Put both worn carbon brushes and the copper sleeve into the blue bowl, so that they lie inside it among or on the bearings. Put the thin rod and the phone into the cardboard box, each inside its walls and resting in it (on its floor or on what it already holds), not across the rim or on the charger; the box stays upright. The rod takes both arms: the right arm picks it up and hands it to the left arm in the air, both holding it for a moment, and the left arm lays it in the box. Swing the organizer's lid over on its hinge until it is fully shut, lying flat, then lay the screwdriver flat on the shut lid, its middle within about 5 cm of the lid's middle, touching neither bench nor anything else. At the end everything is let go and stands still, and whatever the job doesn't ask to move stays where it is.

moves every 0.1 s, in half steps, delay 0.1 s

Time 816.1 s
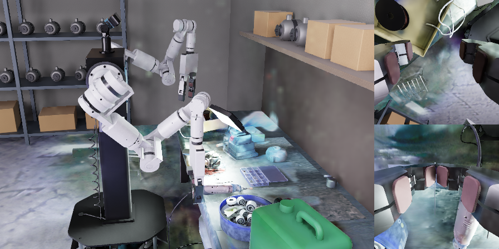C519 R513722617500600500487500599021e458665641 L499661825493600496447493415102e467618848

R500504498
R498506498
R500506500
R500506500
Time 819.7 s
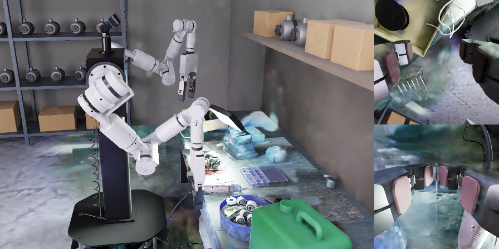C519 R514728616501600500488501599015e454668639 L499661825493600496447493415102e467618848

hold
hold
R500500500500500500505
hold
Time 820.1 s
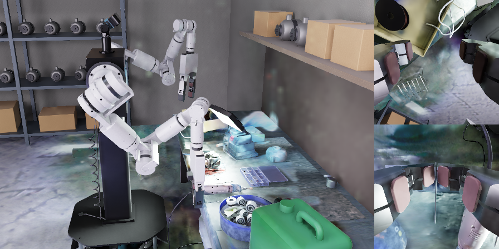C519 R514728616501600500488501599010e454668639 L499661825493600496447493415102e467618848

R500498500
hold
R500488500
R500478500
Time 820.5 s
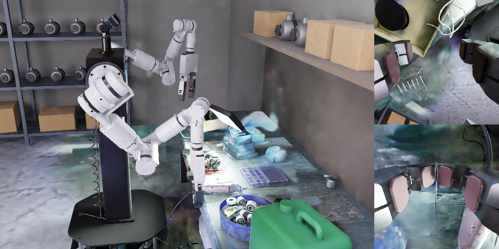C519 R513727617501600500488500599012e456667639 L499661825493600496447493415102e467618848

R502448500
R502422500
R506412501
R506414499
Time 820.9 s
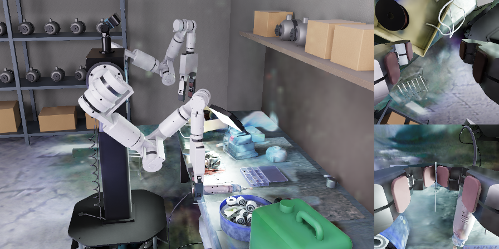C519 R513714617500600500488500599013e463663640 L499661825493600496447493415102e467618848

R504448499
R506484499
R502500500
hold
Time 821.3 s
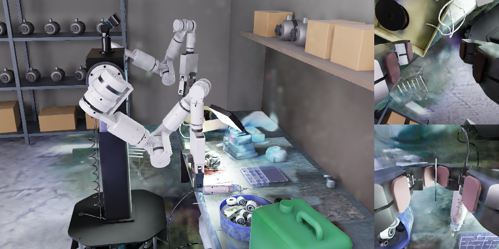C519 R513707617501600500488500599013e468660640 L499661825493600496447493415102e467618848

hold
R498510500500500500511
R500522500500500500511
R498530500
R498530500
R498530500
